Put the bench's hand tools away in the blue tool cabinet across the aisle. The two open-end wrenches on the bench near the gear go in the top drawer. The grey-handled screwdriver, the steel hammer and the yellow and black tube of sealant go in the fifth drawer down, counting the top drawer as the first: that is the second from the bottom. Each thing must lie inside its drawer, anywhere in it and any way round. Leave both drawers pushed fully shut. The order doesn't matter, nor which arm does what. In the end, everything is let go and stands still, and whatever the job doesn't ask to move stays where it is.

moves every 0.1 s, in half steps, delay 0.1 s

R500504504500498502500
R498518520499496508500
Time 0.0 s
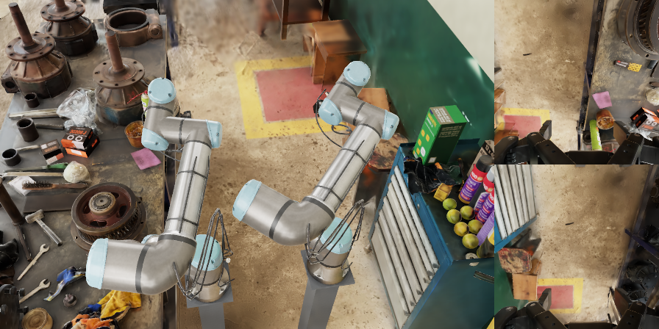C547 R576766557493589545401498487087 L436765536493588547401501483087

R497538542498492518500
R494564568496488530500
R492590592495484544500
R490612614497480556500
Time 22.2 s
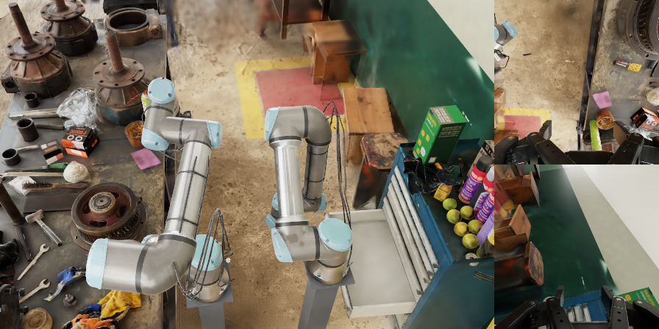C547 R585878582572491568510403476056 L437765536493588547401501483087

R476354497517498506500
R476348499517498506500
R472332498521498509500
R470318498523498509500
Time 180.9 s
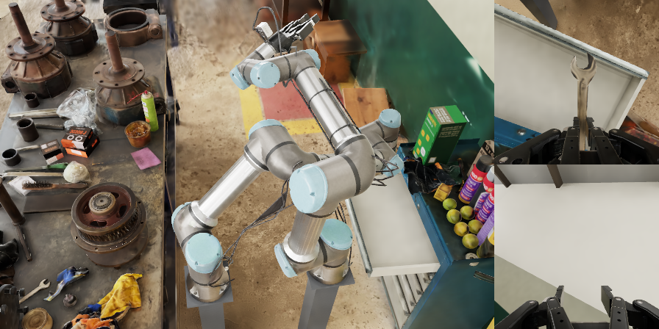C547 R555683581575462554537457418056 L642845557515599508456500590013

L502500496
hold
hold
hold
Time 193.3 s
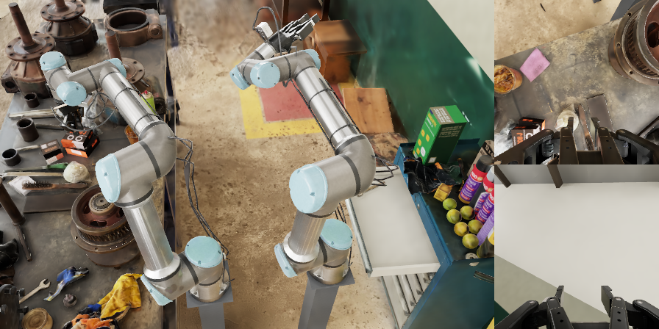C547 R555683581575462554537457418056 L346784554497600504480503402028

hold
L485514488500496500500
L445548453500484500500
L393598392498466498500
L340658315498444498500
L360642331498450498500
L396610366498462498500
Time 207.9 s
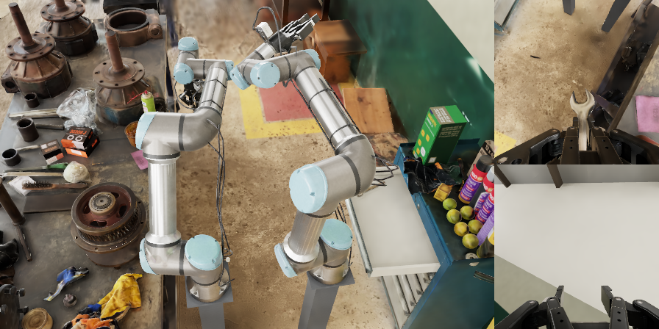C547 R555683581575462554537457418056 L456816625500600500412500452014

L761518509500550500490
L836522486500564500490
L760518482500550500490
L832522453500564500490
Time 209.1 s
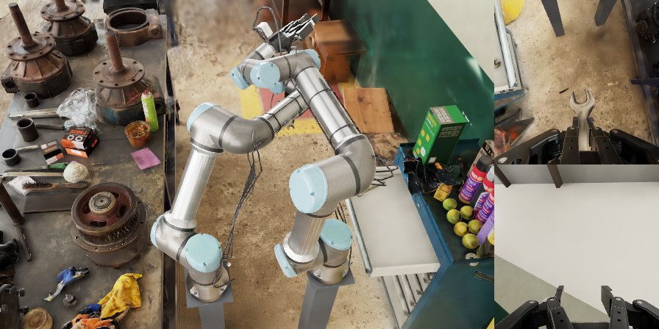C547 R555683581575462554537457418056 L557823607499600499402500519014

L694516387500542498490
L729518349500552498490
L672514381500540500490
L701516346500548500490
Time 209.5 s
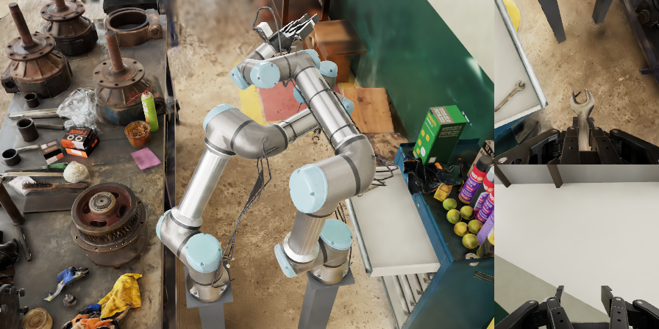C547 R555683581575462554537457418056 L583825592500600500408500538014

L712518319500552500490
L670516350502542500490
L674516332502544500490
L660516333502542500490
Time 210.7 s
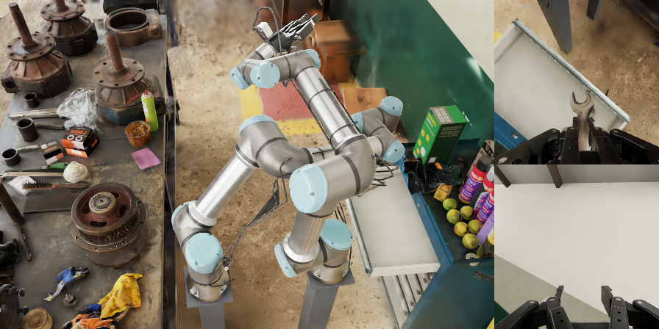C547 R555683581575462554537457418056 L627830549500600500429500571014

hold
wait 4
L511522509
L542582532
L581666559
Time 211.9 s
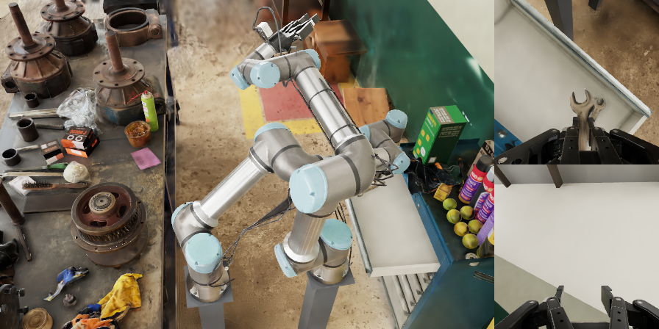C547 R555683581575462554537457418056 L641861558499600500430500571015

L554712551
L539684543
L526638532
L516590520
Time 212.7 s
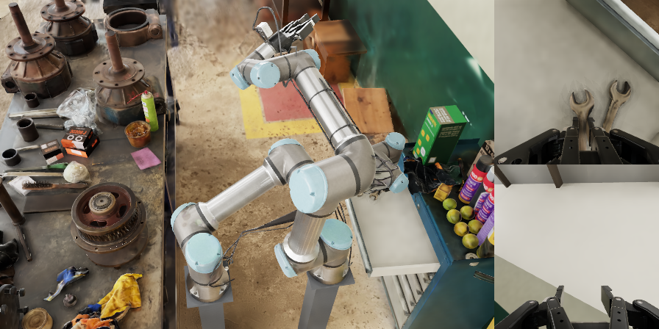C547 R555683581575462554537457418056 L647887564499600500430500571014

hold
hold
hold
hold
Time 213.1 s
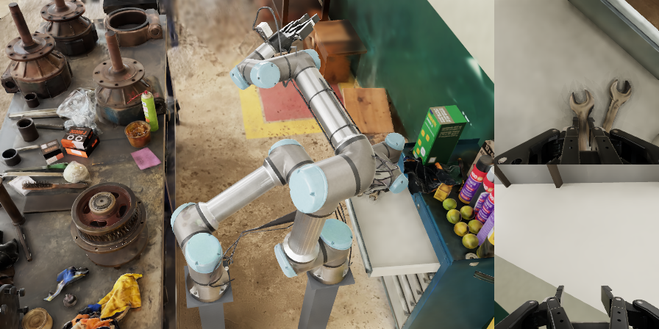C547 R555683581575462554537457418056 L647887565500600500430500571014

hold
L500500498
L500504498
L500506498
L500508498
L500512498
L500512498
L498514498
L498512498
L498512498
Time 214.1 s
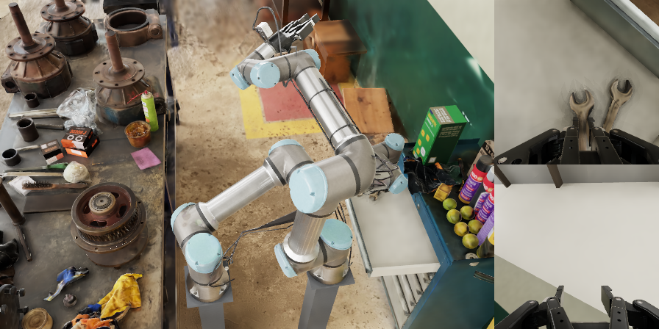C547 R555683581575462554537457418056 L647888565500600500430500571014

L500512498
L500512498
L500512498
L500510500
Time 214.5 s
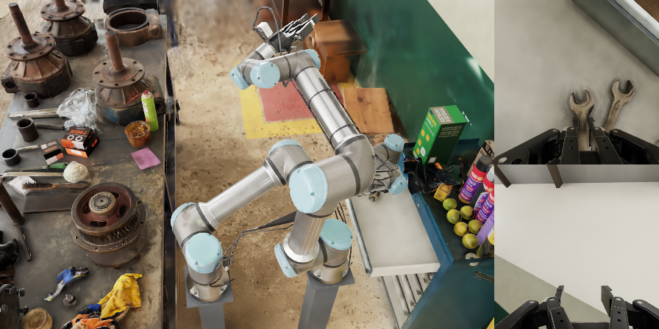C547 R555683581575462554537457418056 L647890565500600500430500571014

L500510500
L500510500
L500510498
L500508498
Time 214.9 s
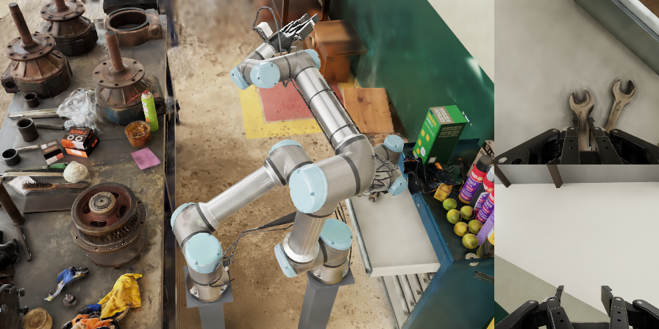C547 R555683581575462554537457418056 L647891565500600500430500571014

L500506498
L500504498
L500504498
hold
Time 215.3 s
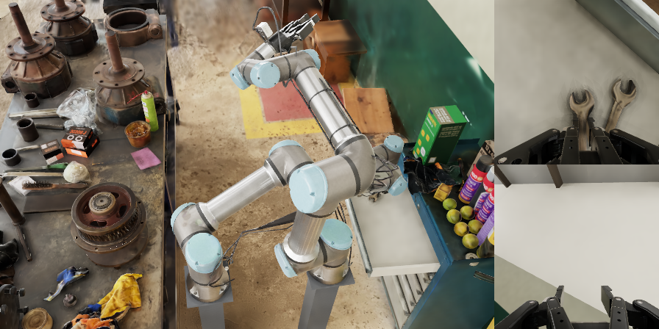C547 R555683581575462554537457418056 L647891565500600500430500571014

hold
hold
hold
hold
L500498500500500500515
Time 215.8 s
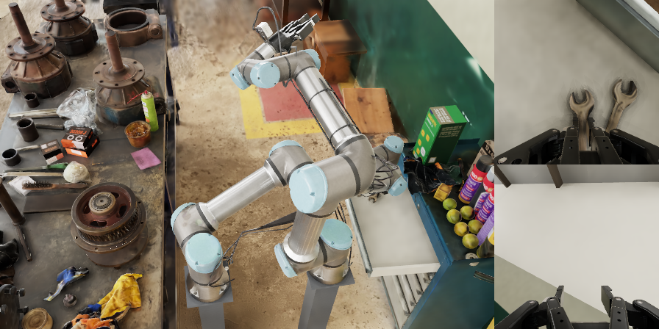C547 R555683581575462554537457418056 L647891564500600500430500571014

L500498500500500500515
L500498502500500500515
L500498502500500500515
L500474502500500498507
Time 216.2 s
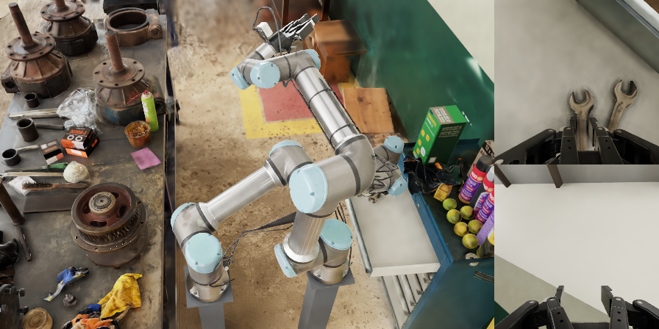C547 R555683581575462554537457418056 L647891564499600500430500571029

L500450502
L492420503498494498500
L483396504496488498500
L475406503491474493500
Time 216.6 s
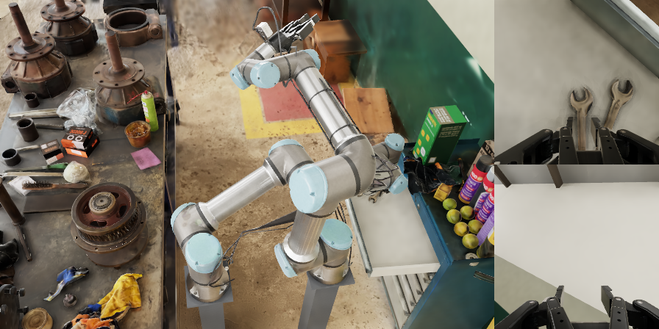C547 R555683581575462554537457418056 L647885564500600500429500570029

L471420504485460490500
L467438504481450488500
L465452506480444485500
L463460507478440485500
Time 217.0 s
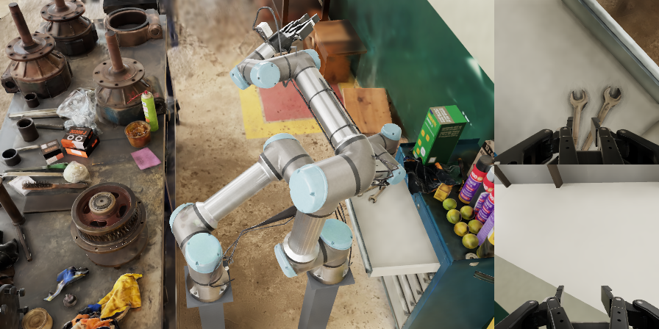C547 R555683581575462554537457418056 L643876565505600494418507557029

L461464507478438485500
L459466507478438485500
L459468507478438485500
L457468509478438485500
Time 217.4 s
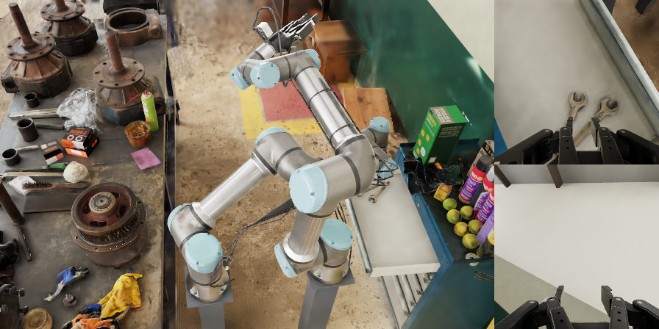C547 R555683581575462554537457418056 L639872566513598487407517534029

L457468509478438483500
L457468509478436483500
L457468509478436483500
L457468509478436485500
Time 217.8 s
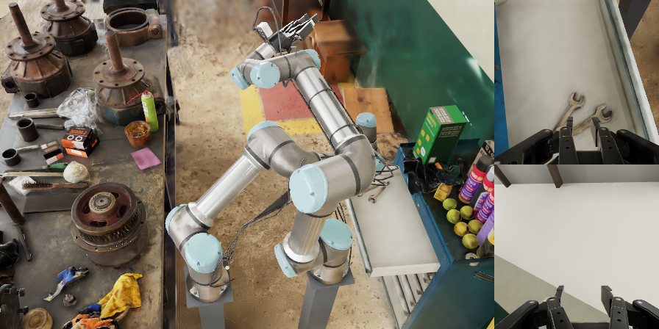C547 R555683581575462554537457418056 L634869567523596483403525507029

L457468509478438485500
L457468509478438485500
L457468509478438485500
L457466509478438483500
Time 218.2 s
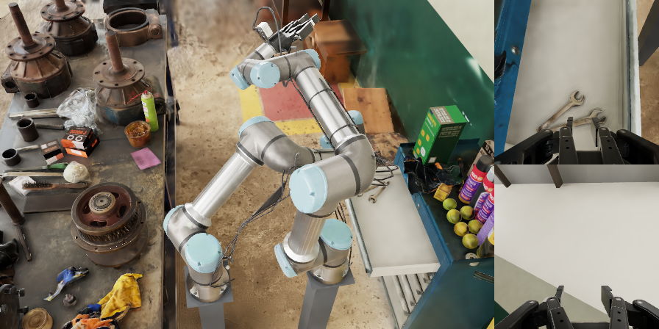C547 R555683581575462554537457418056 L628865568535592482408531476029

L457466509478436483500
L457466509478436483500
L457468509478436483500
L457468509478438485500
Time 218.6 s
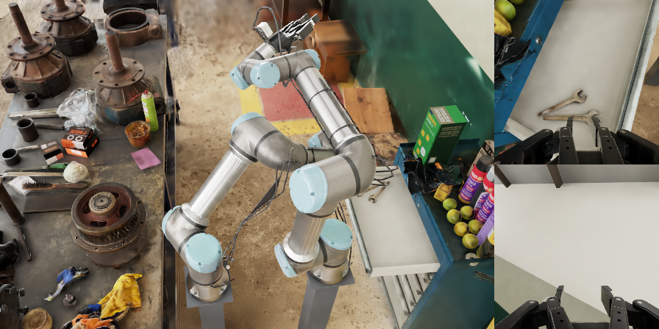C547 R555683581575462554537457418056 L624862569544588484418533453029

L457468509478438485500
L457468509478438485500
L457468509478438483500
L455468508478436483500
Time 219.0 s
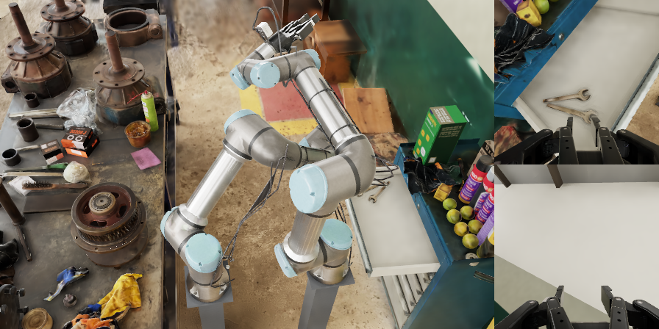C547 R555683581575462554537457418056 L619858570553584489435532431029

L454468510476436483500
L454468510476436483500
L454468510478438483500
L454468510478438483500
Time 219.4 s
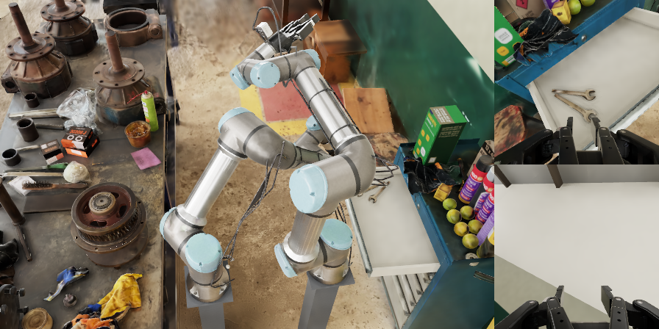C547 R555683581575462554537457418056 L614855571561579496458528414029

L454468510478438485500
L454468510478438485500
L454468510478438485500
L461472509482446486500
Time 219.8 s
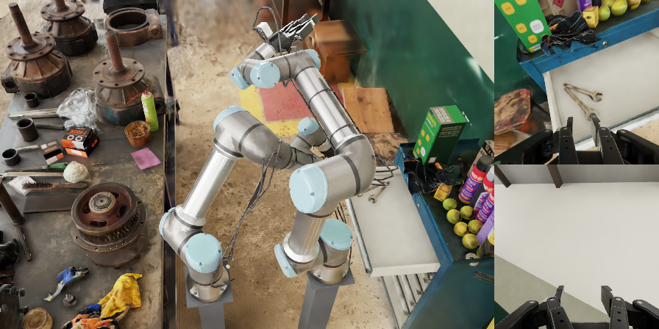C547 R555683581575462554537457418056 L609851572565576505483522404029

L467476508483454488500
L477484505489468491500
L486488502493480495500
L492494501496490498500
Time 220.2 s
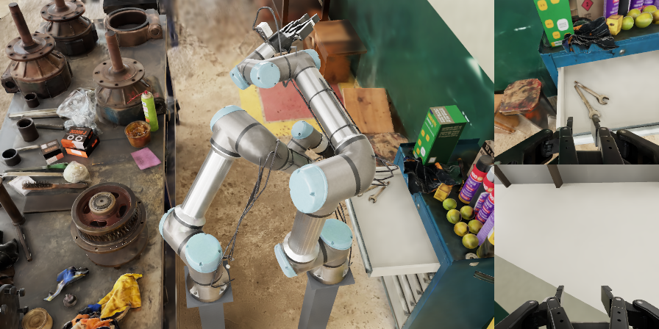C547 R555683581575462554537457418056 L605849573567573513501516401029

L494496499
L496496500
hold
hold
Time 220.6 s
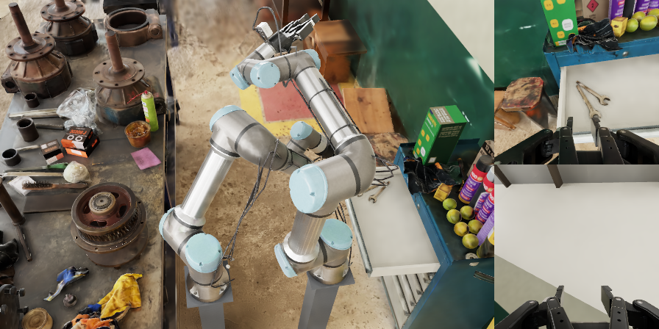C547 R555683581575462554537457418056 L605848573567573513503515401029

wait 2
L498518502498498498500
L494562501495492495500
L486620500487484490500
L473676493482476486500
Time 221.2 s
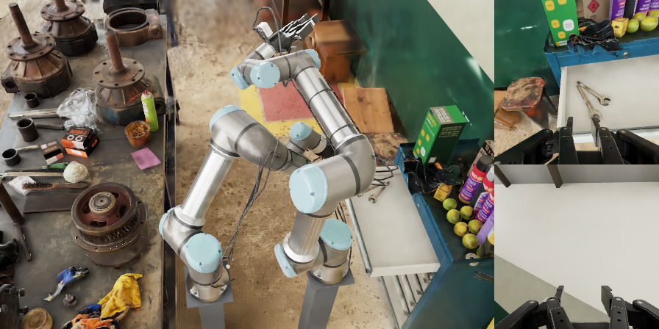C547 R555683581575462554537457418056 L604854573568572514507513401029

L458708485476472483500
L448708477476472481500
L451674476480476485500
L462622479485484488500
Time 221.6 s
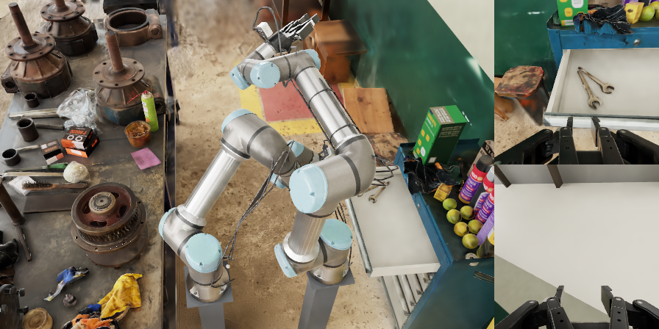C547 R555683581575462554537457418056 L600875572571568515517504402029

L476576485491490493500
L485542490494494497500
L493522495
L496514498
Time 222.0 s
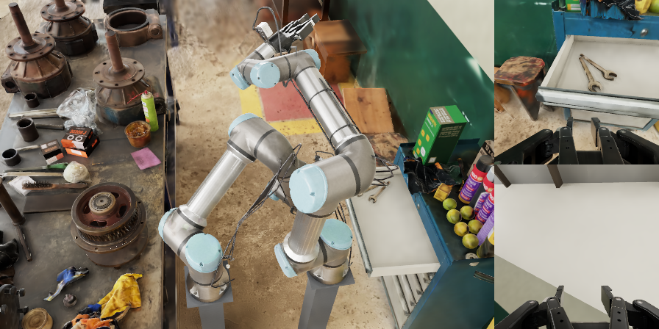C547 R555683581575462554537457418056 L597883570573567516521500402029

L498508500
L498506500
hold
hold
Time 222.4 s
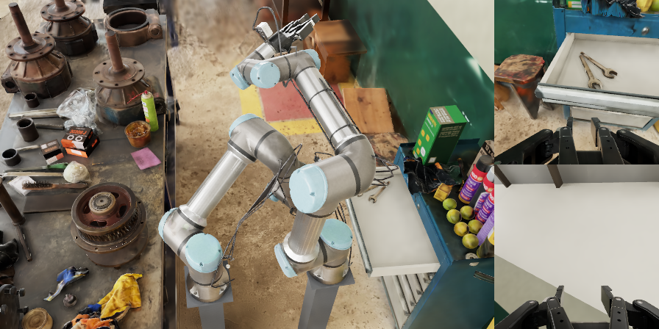C547 R555683581575462554537457418056 L597884570572567516522500402029

hold
hold
hold
L508498501500500500471
L516498502500500500471
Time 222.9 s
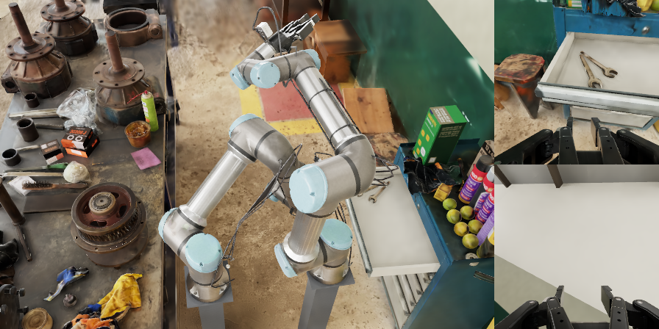C547 R555683581575462554537457418056 L597884570572567516522500402029

L524498503500500498471
L532498502
L534500500500500500486
L536500501
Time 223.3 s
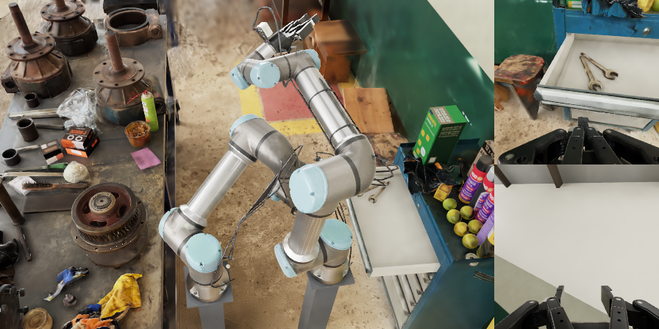C547 R555683581575462554537457418056 L599884570572567516522500402000

L534500500
L532500502
L530500502
L530500502
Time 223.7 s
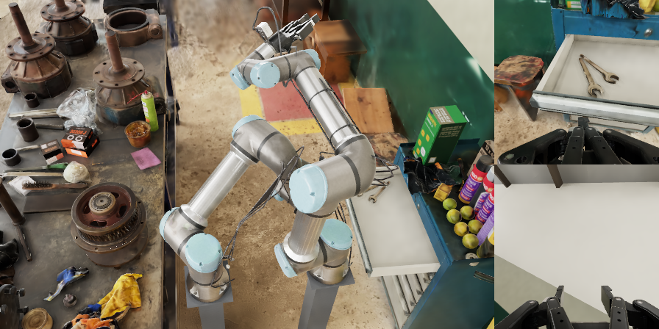C547 R555683581575462554537457418056 L603884571572567516522500402000

L530500502
L530500502
L532500502
L536498501
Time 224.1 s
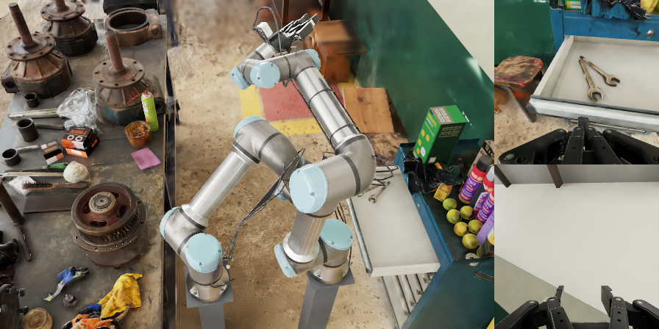C547 R555683581575462554537457418056 L606884571572568516522500402000

L542498501
L546498502
L550498502
L552498503
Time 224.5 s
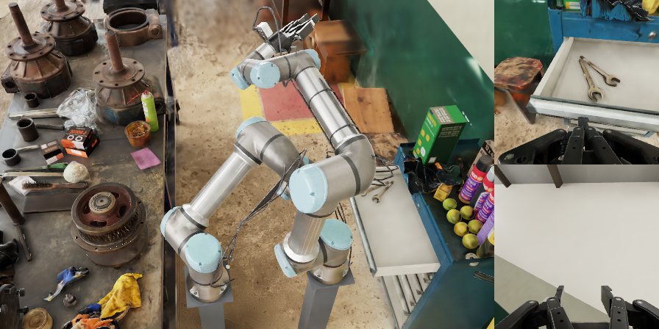C547 R555683581575462554537457418056 L610884571572568516522500402000

L552498503
L554498503
L554498503
L544498502
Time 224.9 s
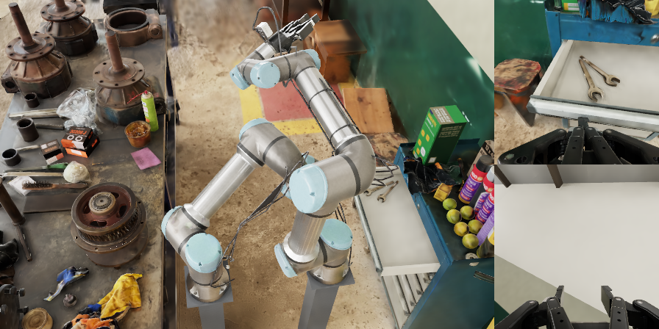C547 R555683581575462554537457418056 L616884572572568516522500402000

L544498502
L544498502
L548498502
L550498502
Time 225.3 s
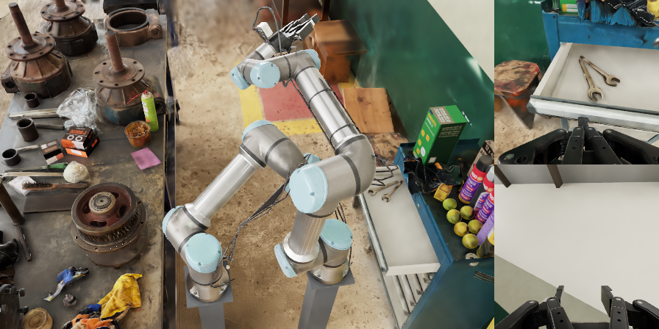C547 R555683581575462554537457418056 L621884572572568516522500402000

L552498503
L554498503
L554498503
L544498502
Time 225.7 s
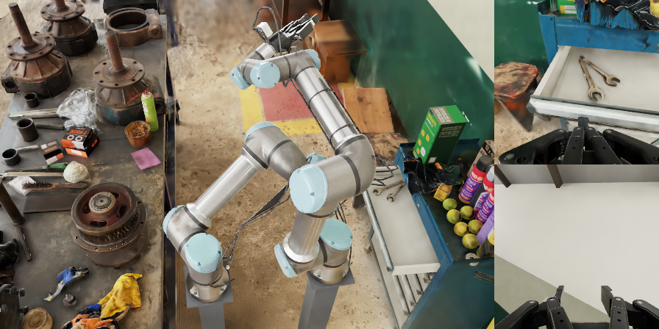C547 R555683581575462554537457418056 L628884573572568516522500402000

L544498502
L544498502
L548498502
L550498502
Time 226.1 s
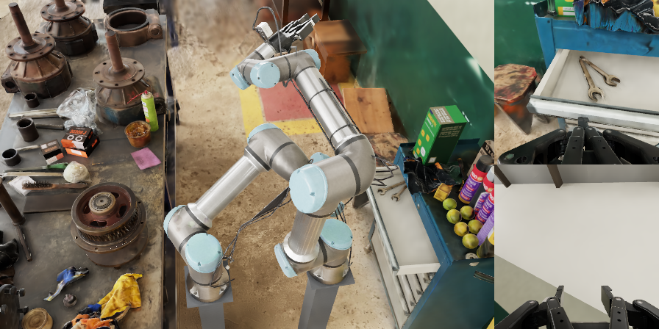C547 R555683581575462554537457418056 L632884573572568516522500402000

L552498503
L554498503
L554500503
L544500502
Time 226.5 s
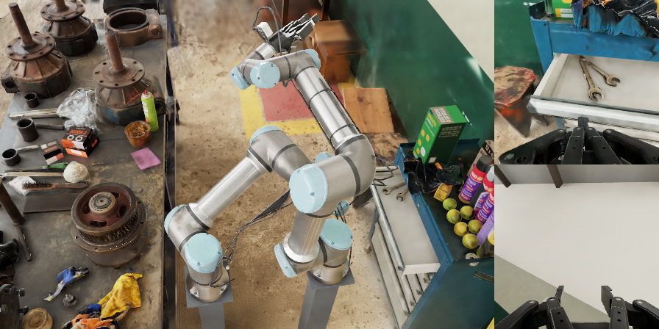C547 R555683581575462554537457418056 L638884574572568516522500402000

L544500502
L544500500
L548498500
L550498500
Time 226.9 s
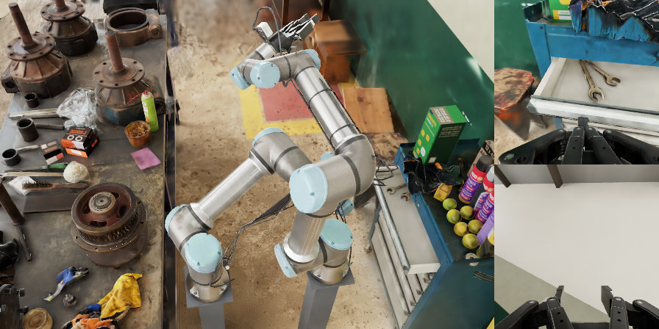C547 R555683581575462554537457418056 L643884574572568516522500402000

L552498501
L552498501
L554498501
L544498500
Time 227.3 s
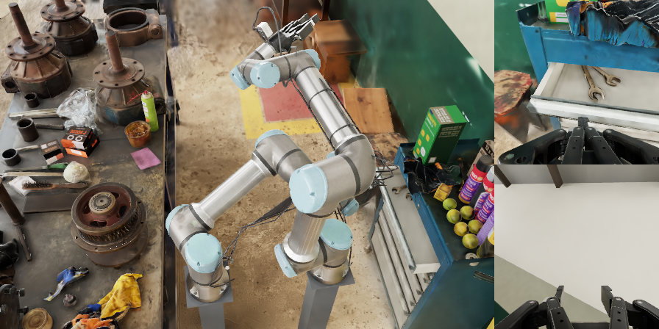C547 R555683581575462554537457418056 L649884575572568516522500403000

L544498500
L544498500
L546498500
L546498500
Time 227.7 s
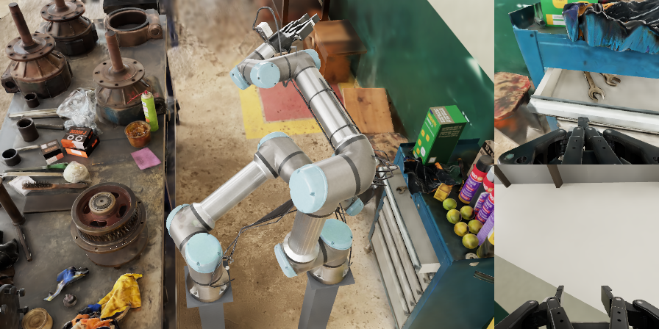C547 R555683581575462554537457418056 L654884575572568516522500403000

L544498502
L540498501
L536498501
L534500500
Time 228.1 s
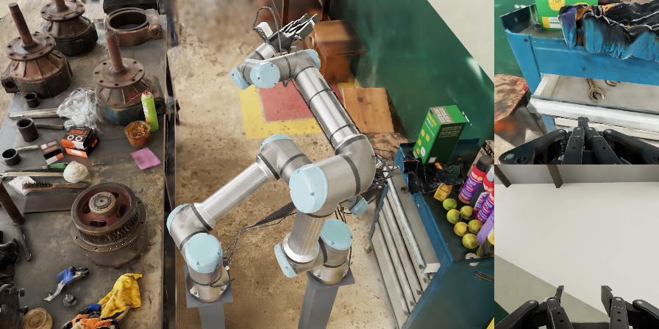C547 R555683581575462554537457418056 L659884575572568516522500402000

L530500500
L528500500
L526498499
L522498499
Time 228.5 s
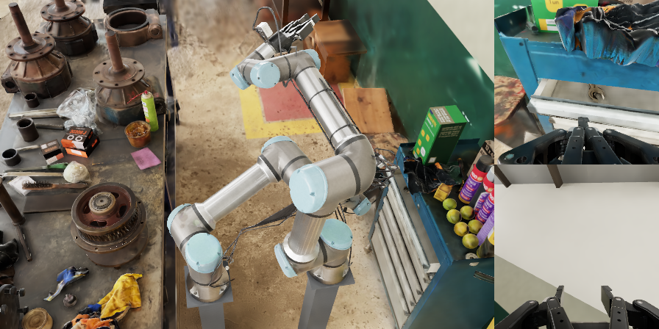C547 R555683581575462554537457418056 L662885576572568516522500402000

L520498499
L518498498
L518498498
L516498498
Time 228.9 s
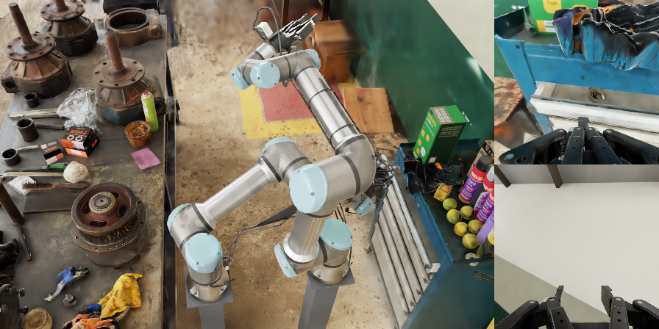C547 R555683581575462554537457418056 L664885576572568516522500402000

L516498498
L514498498
L512498498
L512498498
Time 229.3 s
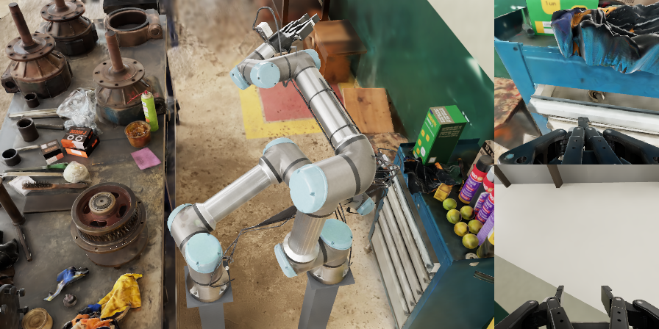C547 R555683581575462554537457418056 L665885576572568516522500402000

L512498498
L512498498
L512498498
L512498498
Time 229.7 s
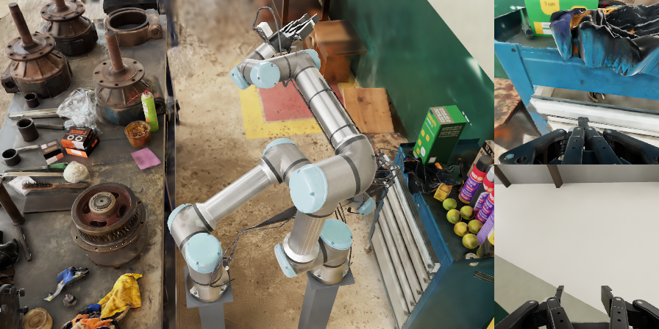C547 R555683581575462554537457418056 L666885576572568516522500402000

L512498498
L510498497
L510498497
L510498497
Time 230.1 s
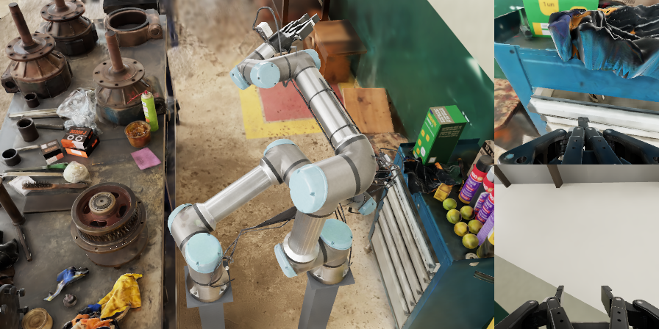C547 R555683581575462554537457418056 L667885576572568516522500402000

L510498497
L508498497
L508498497
L506498497
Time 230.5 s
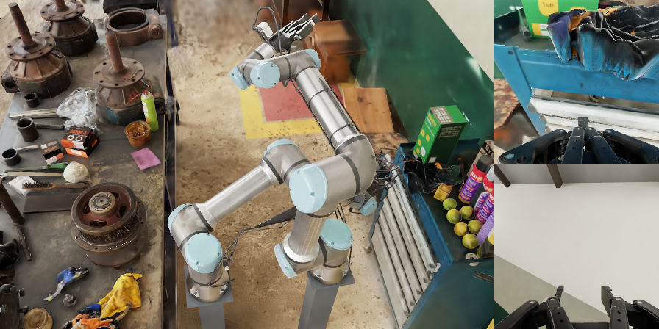C547 R555683581575462554537457418056 L667885576572568516522500402000

L504498497
L504498497
L502498498
L502500498
hold
L502500498
L504500499
L504500499
L504500499
L506500499
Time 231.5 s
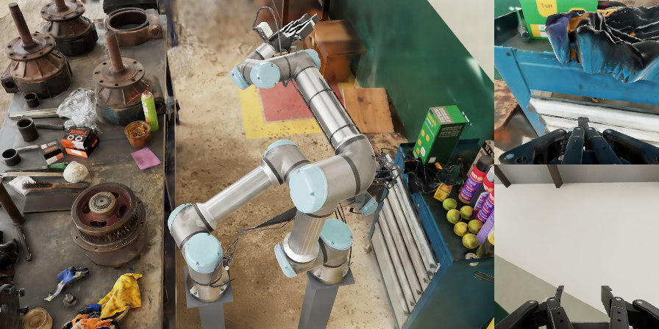C547 R555683581575462554537457418056 L668884576572567516522500402000

L506500499
L506500499
L506500499
L504500500
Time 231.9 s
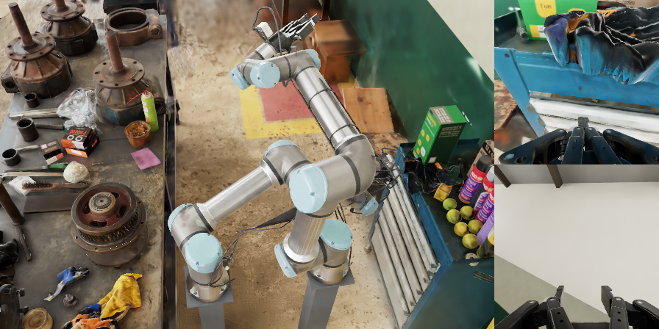C547 R555683581575462554537457418056 L669884576572567516522500402000

L504500500
L504500500
L506500501
L506500501
